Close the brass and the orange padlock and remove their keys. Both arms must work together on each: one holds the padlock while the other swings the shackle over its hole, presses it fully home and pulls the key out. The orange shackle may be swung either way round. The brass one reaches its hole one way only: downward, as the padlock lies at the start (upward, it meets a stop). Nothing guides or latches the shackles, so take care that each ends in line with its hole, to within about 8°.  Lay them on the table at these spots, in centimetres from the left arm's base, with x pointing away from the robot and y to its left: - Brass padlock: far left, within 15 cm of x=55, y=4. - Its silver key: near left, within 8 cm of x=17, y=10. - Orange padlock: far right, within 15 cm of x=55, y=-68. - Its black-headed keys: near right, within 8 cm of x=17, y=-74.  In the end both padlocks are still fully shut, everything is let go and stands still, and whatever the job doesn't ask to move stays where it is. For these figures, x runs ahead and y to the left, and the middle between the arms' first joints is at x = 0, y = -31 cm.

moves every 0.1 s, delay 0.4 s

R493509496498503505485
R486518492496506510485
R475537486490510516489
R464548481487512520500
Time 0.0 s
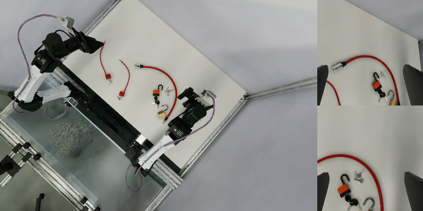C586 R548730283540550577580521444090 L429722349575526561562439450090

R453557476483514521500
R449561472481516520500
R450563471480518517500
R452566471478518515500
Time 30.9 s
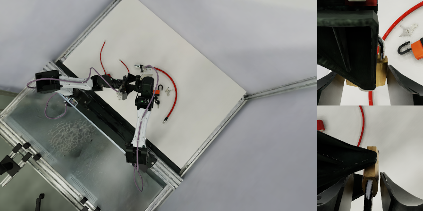C586 R473775308471566569594532508031 L476775304599508488486569429048

R505489490 L498511506500498505490
R508480481 L498510505499498504490
R510471473 L499507505497497503490
R509468470 L500503505486494504490
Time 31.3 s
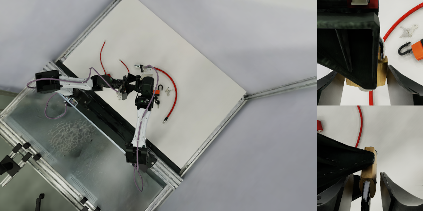C586 R473775308473566570595532507031 L476775304599508488485569429048

R507470472 L500501504474492504490
R501480480 L501499505458487505490
R498488487499497501500 L500496506446484505490
R496492492499497501500 L499495506437481504490
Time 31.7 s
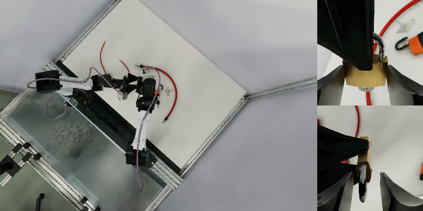C586 R477772305475567570595531504031 L475778304599512489484567428048

R496491494500497501500 L498494505433479503490
R496490498502497500500 L496494504431478500490
R497490500502496500500 L496492503430477498490
R496490504503496500500 L496491502430475496490
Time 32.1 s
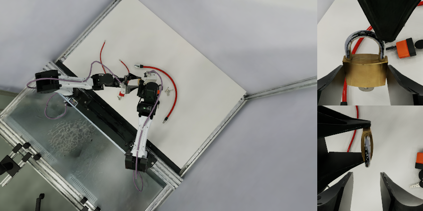C586 R478768300476567570595531503031 L476779306599516495490538408048

R496491507503496500500 L497488502430474494490
R496493510503497500500 L498487501430473491490
R496496513502497500500 L498486502431472488490
R496498515502497500500 L497487502433471487490
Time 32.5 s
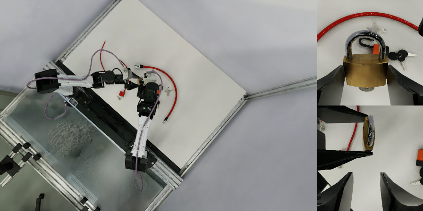C586 R478768299475568569595531504031 L476780308597522507512478403048

R496500516502497500500 L495491503435472487490
R496500514502497500500 L494495501447476489490
R495498513503497499500 L492500499457481491490
R495495512503497499500 L492501498472488494490
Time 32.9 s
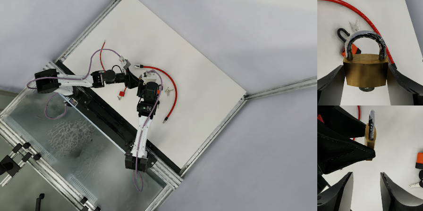C586 R478767300475567570595531505031 L476779309595526518531426440048

R495495511503497499500 L493501496482493496490
R496495510503497499500 L493501494490497497490
R496497508503497500500 L493502493494499498490
R496497508502497500500 L493502493496499499490
